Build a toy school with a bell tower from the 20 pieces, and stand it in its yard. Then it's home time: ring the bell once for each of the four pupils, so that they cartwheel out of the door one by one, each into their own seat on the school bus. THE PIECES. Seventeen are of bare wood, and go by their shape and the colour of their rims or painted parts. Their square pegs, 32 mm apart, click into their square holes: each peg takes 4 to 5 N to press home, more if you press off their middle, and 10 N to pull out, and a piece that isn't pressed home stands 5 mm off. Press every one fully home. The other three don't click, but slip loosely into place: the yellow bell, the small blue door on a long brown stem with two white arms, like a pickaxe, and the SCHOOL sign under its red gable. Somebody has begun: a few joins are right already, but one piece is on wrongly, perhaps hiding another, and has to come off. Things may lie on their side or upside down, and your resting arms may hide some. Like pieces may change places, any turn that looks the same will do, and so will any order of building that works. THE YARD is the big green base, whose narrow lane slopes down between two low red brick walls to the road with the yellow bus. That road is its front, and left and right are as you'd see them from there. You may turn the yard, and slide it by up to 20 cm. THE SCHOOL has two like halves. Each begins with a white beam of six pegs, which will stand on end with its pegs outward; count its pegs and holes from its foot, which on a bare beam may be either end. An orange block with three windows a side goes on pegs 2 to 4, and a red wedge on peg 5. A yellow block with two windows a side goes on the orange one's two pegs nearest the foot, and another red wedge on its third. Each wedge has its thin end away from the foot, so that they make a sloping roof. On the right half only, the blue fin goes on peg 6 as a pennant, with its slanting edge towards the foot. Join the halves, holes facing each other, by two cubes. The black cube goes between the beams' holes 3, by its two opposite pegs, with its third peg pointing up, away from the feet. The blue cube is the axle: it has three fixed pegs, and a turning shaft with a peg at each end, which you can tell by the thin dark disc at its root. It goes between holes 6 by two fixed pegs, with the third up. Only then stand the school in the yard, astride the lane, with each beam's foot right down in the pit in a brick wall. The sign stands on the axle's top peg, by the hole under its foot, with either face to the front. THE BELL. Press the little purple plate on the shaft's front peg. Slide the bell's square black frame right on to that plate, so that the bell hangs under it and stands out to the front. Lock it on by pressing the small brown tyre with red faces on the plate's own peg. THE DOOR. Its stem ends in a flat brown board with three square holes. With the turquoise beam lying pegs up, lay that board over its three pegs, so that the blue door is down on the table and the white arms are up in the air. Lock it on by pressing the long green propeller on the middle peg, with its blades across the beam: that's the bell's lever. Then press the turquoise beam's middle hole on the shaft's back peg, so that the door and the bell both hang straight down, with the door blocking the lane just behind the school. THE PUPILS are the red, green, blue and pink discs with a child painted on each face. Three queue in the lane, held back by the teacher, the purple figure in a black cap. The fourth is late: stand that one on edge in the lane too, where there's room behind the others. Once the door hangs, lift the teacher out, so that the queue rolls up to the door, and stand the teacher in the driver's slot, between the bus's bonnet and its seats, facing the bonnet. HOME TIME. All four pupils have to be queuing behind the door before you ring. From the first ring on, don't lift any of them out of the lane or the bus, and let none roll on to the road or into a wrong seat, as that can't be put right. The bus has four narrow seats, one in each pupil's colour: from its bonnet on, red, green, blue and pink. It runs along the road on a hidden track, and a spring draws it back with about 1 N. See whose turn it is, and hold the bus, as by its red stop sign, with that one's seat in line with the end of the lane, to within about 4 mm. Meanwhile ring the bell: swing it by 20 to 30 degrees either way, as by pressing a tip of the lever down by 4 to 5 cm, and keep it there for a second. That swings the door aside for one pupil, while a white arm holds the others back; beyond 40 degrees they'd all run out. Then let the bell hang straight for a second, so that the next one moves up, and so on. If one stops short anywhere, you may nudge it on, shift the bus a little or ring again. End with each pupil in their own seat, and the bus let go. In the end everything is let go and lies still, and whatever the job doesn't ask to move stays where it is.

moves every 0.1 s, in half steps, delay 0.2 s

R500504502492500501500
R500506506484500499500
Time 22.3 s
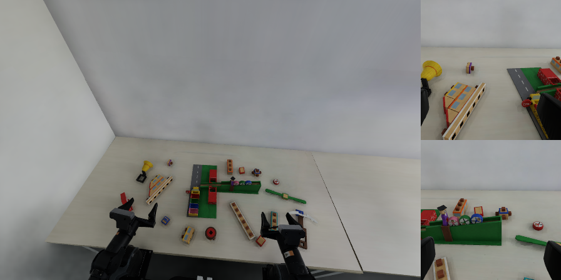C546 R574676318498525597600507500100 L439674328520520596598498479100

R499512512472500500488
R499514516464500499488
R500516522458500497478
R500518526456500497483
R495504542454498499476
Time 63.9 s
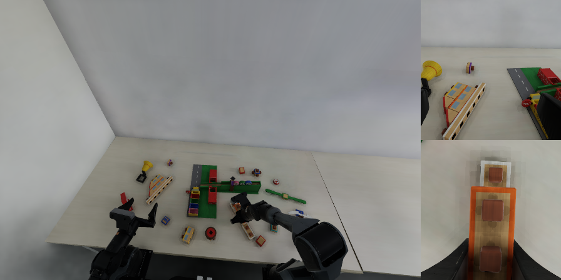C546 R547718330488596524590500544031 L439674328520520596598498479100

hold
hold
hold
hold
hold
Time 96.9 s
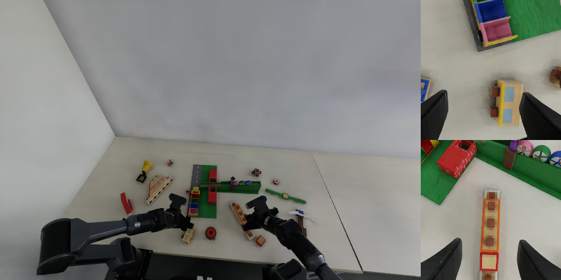C546 R551688322476582553591499542050 L477705317518595526593492464066

L520528473499500512500
L515520481501500510500
L509520491500500506500
L504520498
L504520500
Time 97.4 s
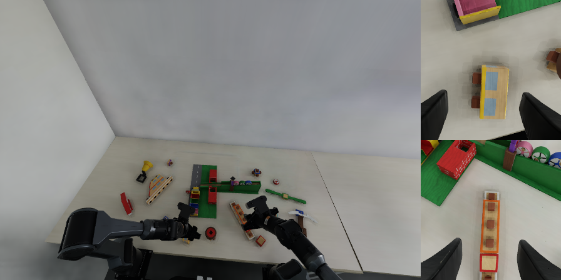C546 R551688322476581553591499542050 L481711311511596524593499463066

L504520500
L502520500
L500522498
L498522498
L496516498
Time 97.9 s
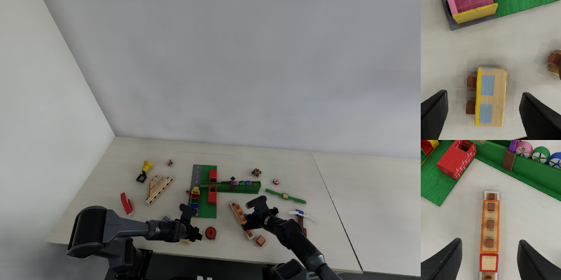C546 R551688322476581553591499542050 L483714311511596524593499463066

L496510498
L494506498
L494506498
L494506498
L494506498
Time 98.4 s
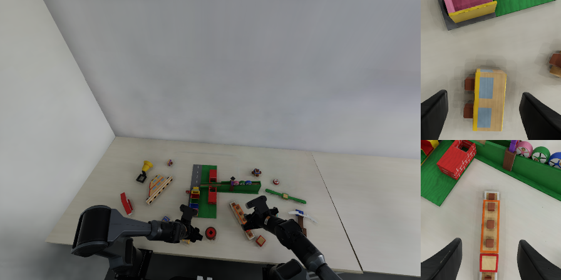C546 R551688322476581553591499542050 L483716311511596524593499463066

L494504498
L496504498
hold
hold
hold
hold
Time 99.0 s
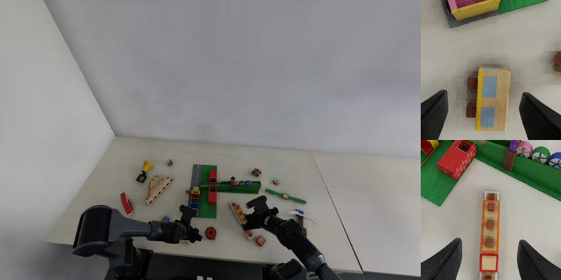C546 R551688322476581553591499542050 L482716311510596524593499463066

L502508502
L502514504
L504520506
L504522506
L502520506
L503518508
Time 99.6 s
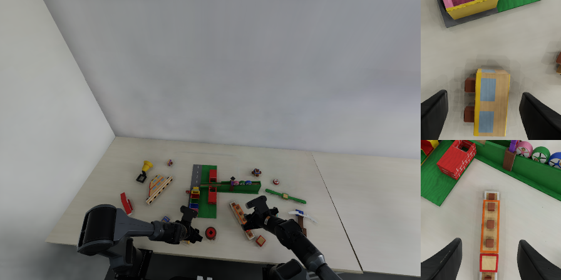C546 R551688322476581553591499542050 L483719311510597524593500462066

L501518508
L501514508
L500514506
L501514508
L498512506
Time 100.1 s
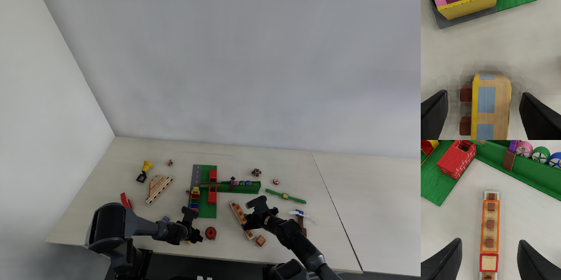C546 R551688322476581553591499542050 L483723312510596524593499462066

L498508506498498500460
L498504504498498500460
L498500504498498500460
L498500502500498500460
L498500502500498500460
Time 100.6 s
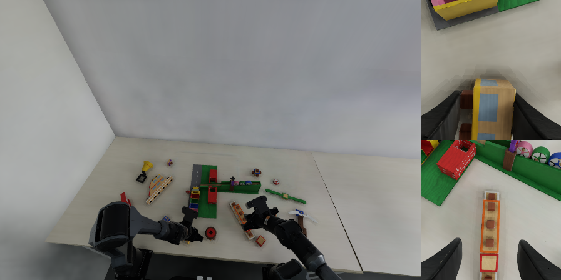C546 R551688322476581553591499542050 L484725313511597524593499462042

L498500502500498500460
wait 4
R498498502496506504500 L498484504
R494496504492512507500 L498470504
R489490509485522513509 L510444505504508498490
R487490509477528518509 L523422508506512496490
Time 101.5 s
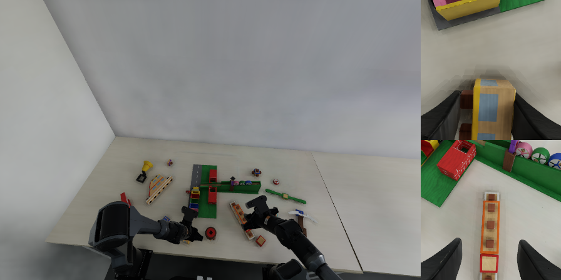C546 R551687323475580554592502540050 L483724313511597523593498463042

R492498503481518509505 L521438509506512496490
R490502501479520510511 L535450510507522491490
R488502503475526514511 L549456515511532487490
R484498505471534518516 L566452519517540483490
R482496505469536518512 L574448521518544477490
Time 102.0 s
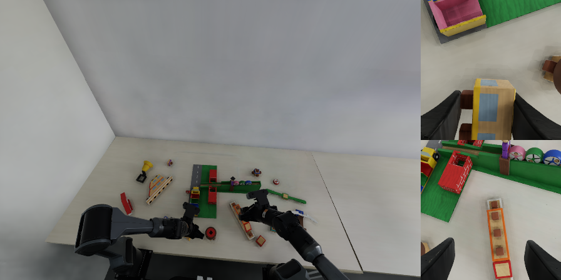C546 R549684326475583550596515522068 L487714315515596525588498453042

R482498505467536516508 L576446521520544476490
R482500505467536516500 L576442521522544476490
R482498505469536514500 L574442521524542476490
R480500503469538514500 L572442521526542476490
R480500503469538514500 L568446519529542478490
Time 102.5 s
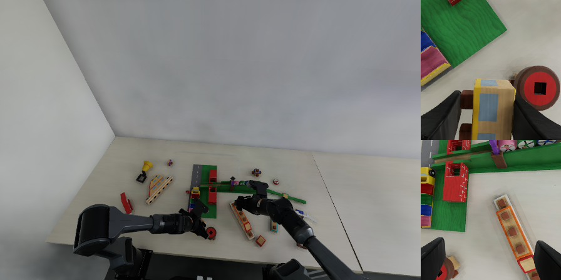C546 R545682331476588540595530492081 L499707319533590529571496430042

R482502503469538512500 L566448519531544482490
R482502503469538510500 L562452520533544484490
R480502503469538510500 L559458518533544486490
R480504503469538510500 L555466516533542488490
R480506503469540508500 L553468516535542489490
